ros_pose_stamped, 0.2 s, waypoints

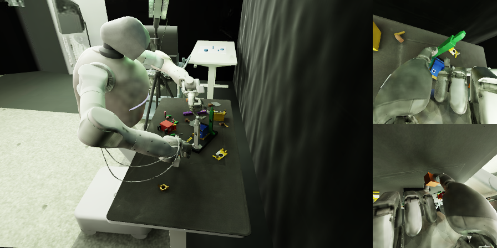R 358 -201 46, -12 23 -97, -77 -64 -6, 18, tips -49 -82 193, -47 -107 193, -28 -80 96, -7 -84 89, 10 -90 78. L 509 78 149, 85 -40 -35, -48 -85 -20, 31, tips -44 74 195, -43 113 195, -26 77 97, -6 79 93, 13 85 83. Camera 473 -1095 816, -6 84 -53, 100 7 0
right_pose: {position: {x: 0.3584, y: -0.2009, z: 0.0463}, orientation: {x: -0.899, y: 0.418, z: 0.103, w: 0.079}}
right_gripper: {position: 0.0183}
right_thumb: {thumb_x: -0.0489, thumb_y: -0.0815, thumb_z: 0.1933}
right_index: {index_x: -0.0470, index_y: -0.1067, index_z: 0.1928}
right_middle: {middle_x: -0.0276, middle_y: -0.0795, middle_z: 0.0962}
right_ring: {ring_x: -0.0071, ring_y: -0.0836, ring_z: 0.0889}
right_little: {little_x: 0.0100, little_y: -0.0901, little_z: 0.0785}
left_pose: {position: {x: 0.5091, y: 0.0783, z: 0.1486}, orientation: {x: 0.778, y: -0.264, z: 0.567, w: 0.062}}
left_gripper: {position: 0.0312}
left_thumb: {thumb_x: -0.0441, thumb_y: 0.0740, thumb_z: 0.1948}
left_index: {index_x: -0.0425, index_y: 0.1127, index_z: 0.1945}
left_middle: {middle_x: -0.0255, middle_y: 0.0770, middle_z: 0.0970}
left_ring: {ring_x: -0.0061, ring_y: 0.0786, ring_z: 0.0928}
left_little: {little_x: 0.0129, little_y: 0.0848, little_z: 0.0834}

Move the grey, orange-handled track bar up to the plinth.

right_pose: {position: {x: 0.3572, y: -0.1984, z: 0.0441}, orientation: {x: -0.888, y: 0.440, z: 0.102, w: 0.089}}
right_gripper: {position: 0.0000}
left_gripper: {position: 0.0335}
left_thumb: {thumb_x: -0.0441, thumb_y: 0.0742, thumb_z: 0.1948}
left_index: {index_x: -0.0423, index_y: 0.1121, index_z: 0.1943}
left_little: {little_x: 0.0129, little_y: 0.0849, little_z: 0.0833}
